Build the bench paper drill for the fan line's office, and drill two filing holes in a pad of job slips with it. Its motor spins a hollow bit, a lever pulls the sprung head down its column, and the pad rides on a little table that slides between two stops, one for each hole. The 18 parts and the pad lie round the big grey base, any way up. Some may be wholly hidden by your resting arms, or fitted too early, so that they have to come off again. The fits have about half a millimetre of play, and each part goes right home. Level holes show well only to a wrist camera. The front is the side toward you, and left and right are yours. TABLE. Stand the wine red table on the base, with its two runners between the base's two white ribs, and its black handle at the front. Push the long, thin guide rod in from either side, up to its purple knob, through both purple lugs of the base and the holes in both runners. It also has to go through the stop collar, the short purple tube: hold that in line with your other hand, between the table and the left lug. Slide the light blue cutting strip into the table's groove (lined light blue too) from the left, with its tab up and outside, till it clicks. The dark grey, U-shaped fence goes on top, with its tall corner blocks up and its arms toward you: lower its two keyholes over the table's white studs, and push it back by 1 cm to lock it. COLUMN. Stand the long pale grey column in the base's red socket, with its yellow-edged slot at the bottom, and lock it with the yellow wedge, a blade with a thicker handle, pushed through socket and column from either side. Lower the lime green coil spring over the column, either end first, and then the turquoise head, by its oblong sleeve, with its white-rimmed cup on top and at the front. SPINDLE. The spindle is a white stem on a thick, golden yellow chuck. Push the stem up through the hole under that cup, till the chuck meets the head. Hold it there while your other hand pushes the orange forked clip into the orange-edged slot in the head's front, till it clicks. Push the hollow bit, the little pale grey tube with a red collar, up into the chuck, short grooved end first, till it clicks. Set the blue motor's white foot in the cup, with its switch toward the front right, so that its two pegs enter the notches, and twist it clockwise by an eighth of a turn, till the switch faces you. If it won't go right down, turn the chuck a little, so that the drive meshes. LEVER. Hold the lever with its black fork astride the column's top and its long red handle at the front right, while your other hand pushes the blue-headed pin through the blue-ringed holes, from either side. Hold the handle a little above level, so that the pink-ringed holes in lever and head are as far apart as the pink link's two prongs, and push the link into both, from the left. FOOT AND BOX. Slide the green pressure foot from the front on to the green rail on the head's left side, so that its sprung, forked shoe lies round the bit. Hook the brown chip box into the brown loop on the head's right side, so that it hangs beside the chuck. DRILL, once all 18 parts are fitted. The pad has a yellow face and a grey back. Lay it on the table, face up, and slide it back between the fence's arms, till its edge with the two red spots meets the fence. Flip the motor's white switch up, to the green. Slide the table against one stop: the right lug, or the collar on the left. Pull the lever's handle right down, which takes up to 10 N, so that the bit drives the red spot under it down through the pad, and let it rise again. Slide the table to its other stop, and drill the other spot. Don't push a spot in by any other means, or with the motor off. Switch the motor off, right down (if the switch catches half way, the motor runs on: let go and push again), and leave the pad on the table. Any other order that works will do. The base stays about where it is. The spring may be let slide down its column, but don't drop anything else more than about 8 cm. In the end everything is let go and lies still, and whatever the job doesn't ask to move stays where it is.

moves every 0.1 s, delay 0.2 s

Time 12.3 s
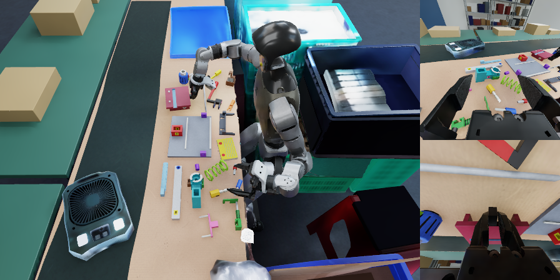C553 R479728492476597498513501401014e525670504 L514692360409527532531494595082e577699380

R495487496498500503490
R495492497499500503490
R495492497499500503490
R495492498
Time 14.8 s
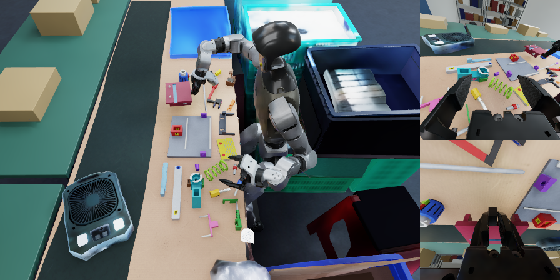C553 R480717485473596497511500401014e527666506 L508698373414528542539482590082e580699382

R507497490 L492505515503503498500
R507496488 L491506515503503499500
R508495487499501499490 L491506515503503499500
R508495486 L491506516502503499500
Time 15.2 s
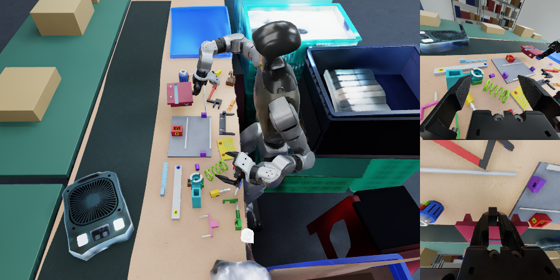C553 R482715482473596497510500401014e527665506 L505699378416528546541478588082e579700382

R508495487 L491505516502503498500e497501498
R508496486 L491505516503504498500e497501497
R508496487 L492504517503504499500
R508496486500501499490 L492504517504504500500
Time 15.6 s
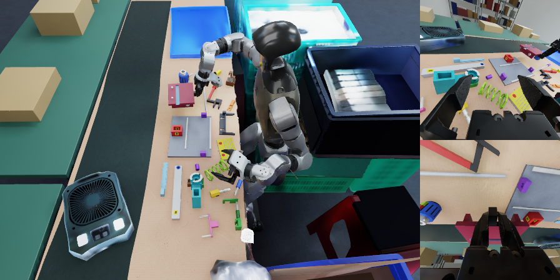C553 R484713478473596497509500400014e527665506 L502702383418529549543476587082e577701382

R509497486 L492505516504503499500
R510497485 L491506516503503499500
R510498483499500499490 L491506516503503498500
R510497482 L491506515503503498500
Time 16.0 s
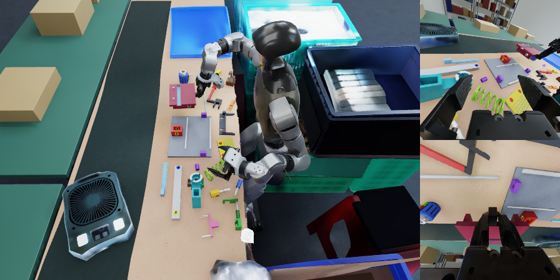C553 R486711474473596498507500400014e526664506 L499703388420527553546472584082e575702382

R510498483500501499490e495495497 L491506515503503498500
R510498484e494493497 L491507515503503498500
R511500486 L491506516503503499500
R512503487500501497490 L491506516503503499500
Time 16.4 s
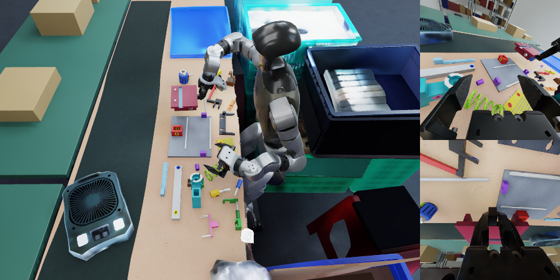C553 R488709468471596498506500400014e525664505 L496705392422527556548468582082e572703383

R510502486 L491506516503503499500
R509501485 L491505516503503499500
R509500485e493495495 L491505516503503499500e492502499
R510501485500500499490e492492495 L491505516503504499500e492502499
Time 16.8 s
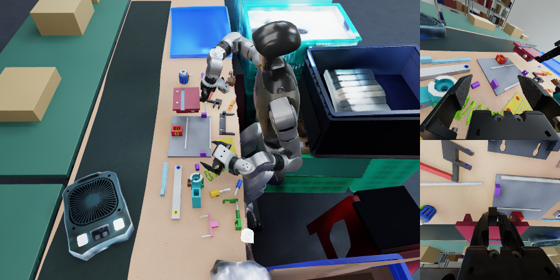C553 R491709464472596499504500400014e523663504 L493708397424526559549465580082e569704384

R511502487 L491503517504504500500
R512506488500501497490 L491502518504504500500
R510505488 L491503518504504500500
R508504489e492496494 L490504517503504500500
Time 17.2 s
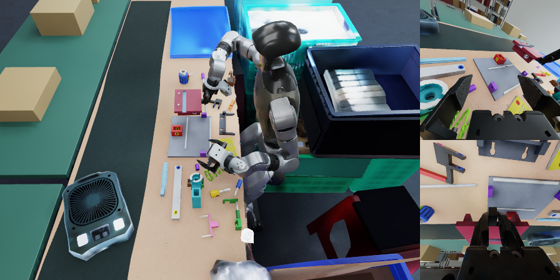C553 R493708459472596499503500400014e520661502 L490710401426526562551461577082e566705384

R507504488500500499490e492494493 L490504517503503499500
R508505489 L491503517503503499500
R511508489 L491504518503504499500
R508505490 L492504516503504500500
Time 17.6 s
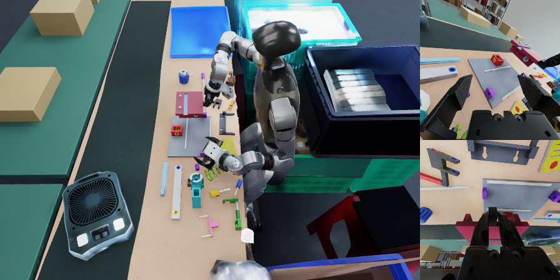C553 R495709456473596500502500400014e518661500 L486711406428524565552458574082e563706385

R507507490501500500490e491497491 L495501511502503500500
R507509489e490496489 L498498507
R508512487501500500490 L499497505
R509514488 L499497505
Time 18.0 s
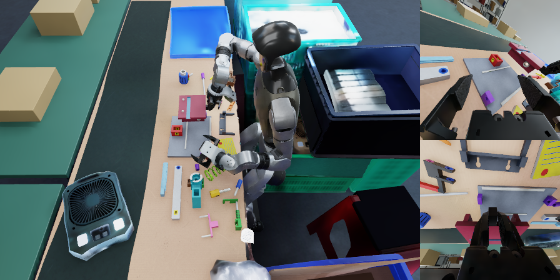C553 R497710452473596500501500400014e515662497 L485713409430524567553455572082e561707386

R506511489500501500490 L499497505
R506510491 L499497505
R506508492e492496489 L499497504
R504508494e493492490 L499498502
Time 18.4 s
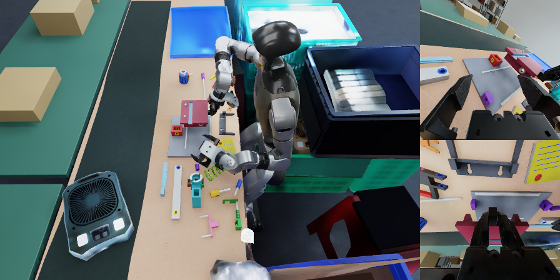C553 R500714448475597500499500400014e512662493 L485713409430524567554455572082e560707386

R505510496 L500498501
R508514497
R505511496
R502509496
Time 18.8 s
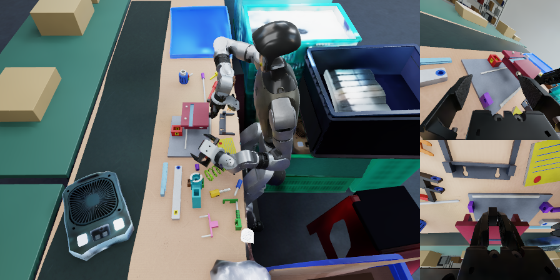C553 R501716447475597501498501400014e510661491 L484713410430524568554456571082e560707386

R502508496e495497492
R502508496e495495492
R503508497
R506510498
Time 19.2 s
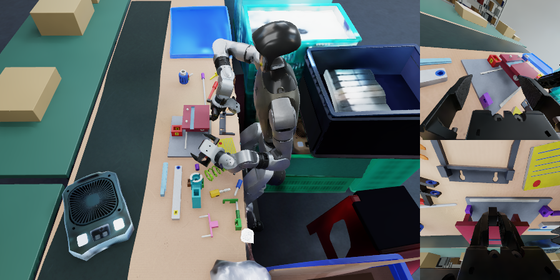C553 R500718446472596501498500400014e510662489 L484712410430524568554456571082e560707386

R504508497
R503508497
R502507496
R502507497e496499493
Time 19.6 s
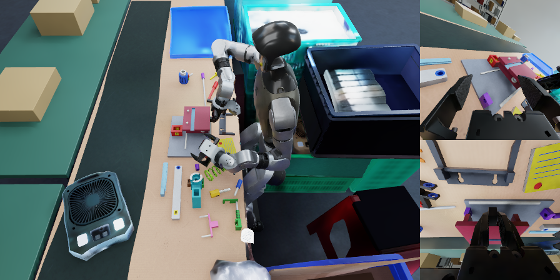C553 R502720445474597501498501400014e509662488 L484712410430524568554456571082e560707386

R502507497e496498492
R503508497501499500490
R505509498
R504506498
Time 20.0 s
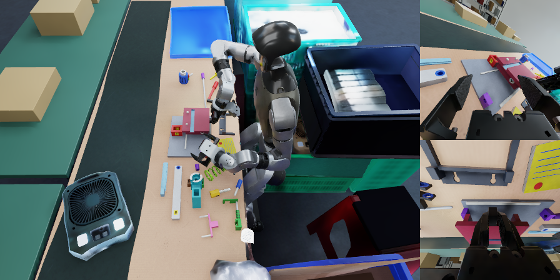C553 R502722445473596501498501400014e508662486 L484712410430524568554456571082e560707386

R503504499
R503502498
R502502498
R502502498
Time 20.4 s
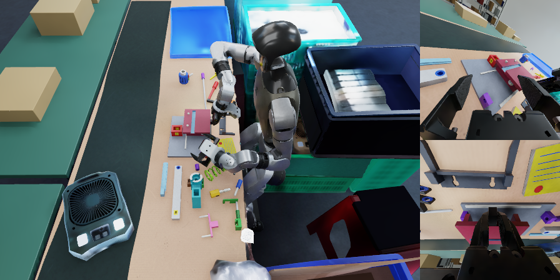C553 R502723444474597502497501400014e508662486 L484712410430524568554456571082e560707386

R502502499
hold
hold
hold
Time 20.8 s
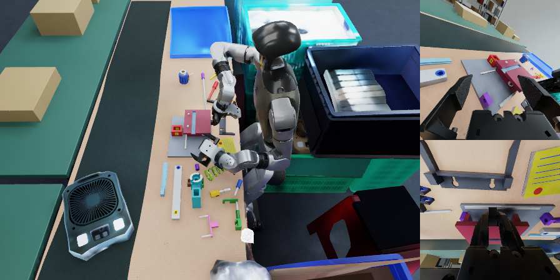C553 R502723444474597502499501400014e507663485 L484712410430524568554456571082e560707386

hold
R500505499
R499510498499500501490
R498509499
R497508500
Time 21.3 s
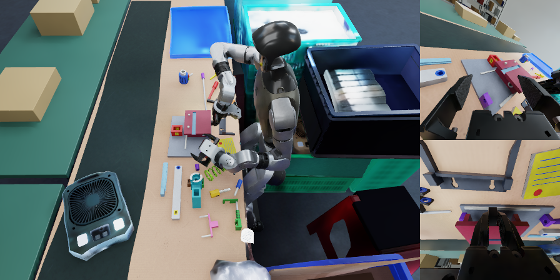C553 R503725444474597501500501400014e507664485 L484712410430524568554456571082e560707386

R498507500
R498506500
R499503501
hold
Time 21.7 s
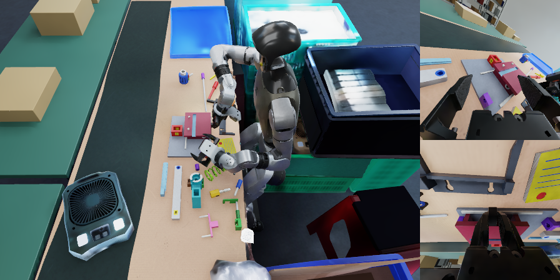C553 R502727443473596501499500400014e507665484 L484712410430524568554456571082e560707386

R500501503
R500501506
R500501508
R501500509
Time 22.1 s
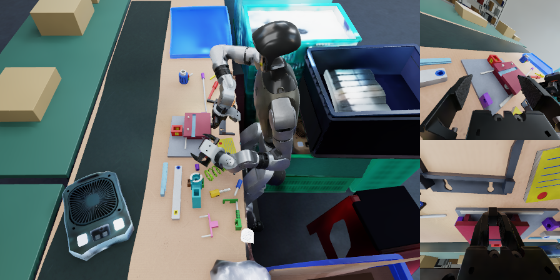C553 R502728444473596500499500400014e508665485 L484712410430524568554456571082e560707386

R501500507
R501501504
R501501502
R501501502
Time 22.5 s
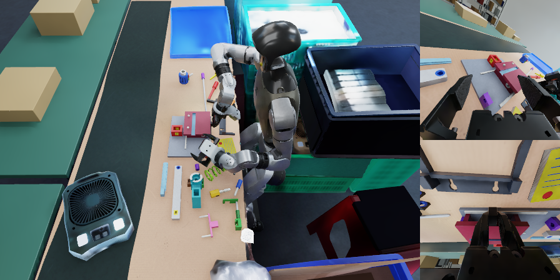C553 R502728445473596500499500400014e508665486 L484712410430524568554456571082e560707386

R501501502
R501501502
R501500502
R501500502
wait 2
R500501501500500499514
R500501501500500499511
R500501501500501499508
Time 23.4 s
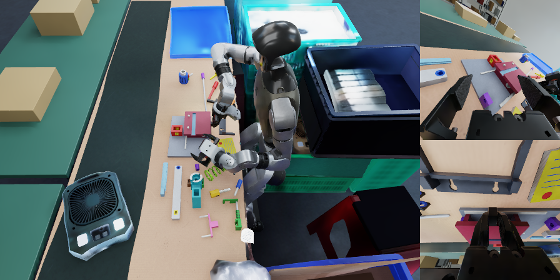C553 R502727446473596500499500400016e508665487 L484712410430524568554456571082e560707386

hold
hold
hold
R502491499
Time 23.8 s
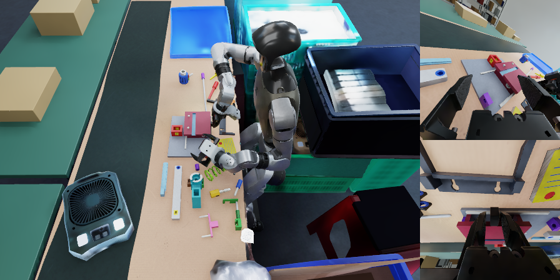C553 R502728446473596501499500400024e509664487 L484712410430524568554456571082e560707386

R505483499
R507476498
R507475498
R505483499
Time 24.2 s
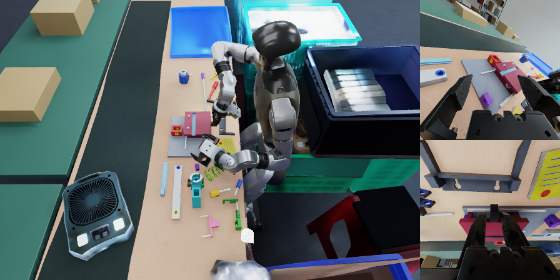C553 R503723446473596500498500400024e509663488 L484712410430524568554456571082e560707386

R503492499
R501498499
hold
hold
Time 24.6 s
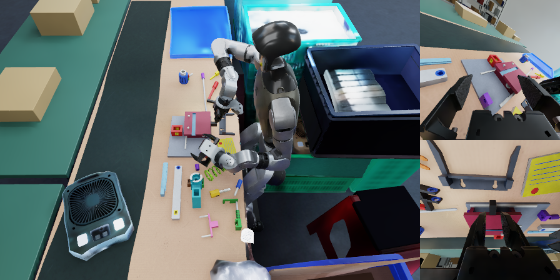C553 R504720446474596500498500400024e509660488 L484712410430524568554456571082e560707386

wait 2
R488494502499506502500
R476489505497513503500
R466490512497519503500
R463494516497521502500
R475497512498515501500
